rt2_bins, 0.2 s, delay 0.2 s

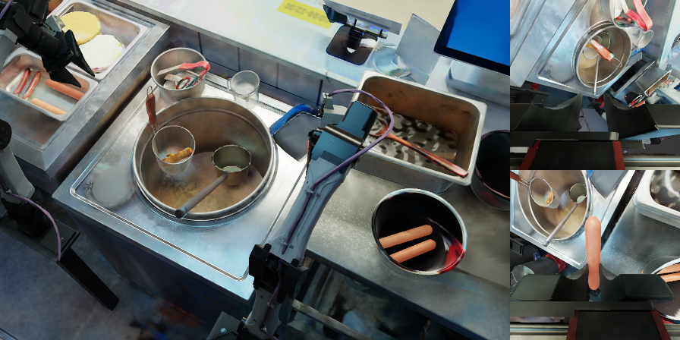R 348 -302 309, 38 38 -84, 44 -88 -19, 20. L 330 330 307, 37 -30 -88, 68 -56 48, 44. Camera -178 -437 1218, 45 24 -86, 47 -88 0

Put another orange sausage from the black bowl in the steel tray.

0 124 172 126 151 141 123 254 133 87 131 110 106 102 119
